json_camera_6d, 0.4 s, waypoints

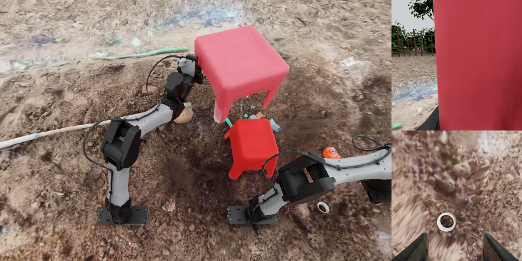R 587 213 682, 35 61 71, -9 78 -62, 46. L 12 -289 833, 42 -87 25, 90 37 -23, 15. Camera 1296, 0 -55 -84
{"right": {"position": [0.587, 0.213, 0.682], "rotation": [0.933, -0.156, -0.325, -0.086, 0.778, -0.623], "gripper": 0.046}, "left": {"position": [0.012, -0.289, 0.833], "rotation": [-0.109, -0.326, -0.939, 0.902, 0.365, -0.231], "gripper": 0.015}}

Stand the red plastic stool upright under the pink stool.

{"right": {"position": [0.587, 0.213, 0.682], "rotation": [0.933, -0.156, -0.323, -0.086, 0.777, -0.623], "gripper": 0.046}, "left": {"position": [0.143, -0.185, 0.785], "rotation": [-0.151, -0.363, -0.919, 0.743, 0.571, -0.348], "gripper": 0.000}}
